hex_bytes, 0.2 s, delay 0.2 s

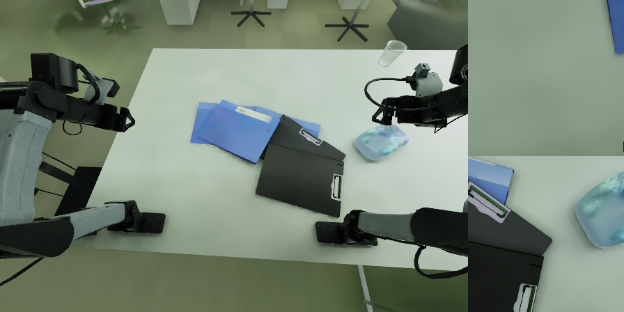R 442 424 338, 3 89 45, 100 1 -7, 98. L -369 449 370, 5 86 51, 97 7 -21, 92. Camera 727, -2 89 47, 100 2 0

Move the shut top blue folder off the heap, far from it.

8008008008008008000007E69328967FF8DF9A423A
